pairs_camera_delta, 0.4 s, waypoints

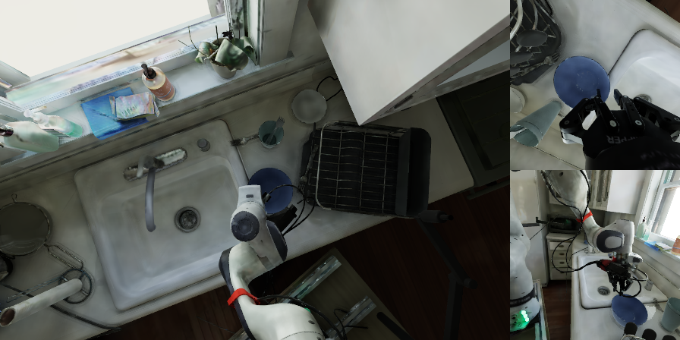R 8 130 1036, 10 -1 100, -63 77 7, 37. Camera 1151, 0 -11 -99

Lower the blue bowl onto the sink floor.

position x=-2 y=+7 z=+52 rotation rx=+0.1 ry=+0.0 rz=+0.1 grip=+1
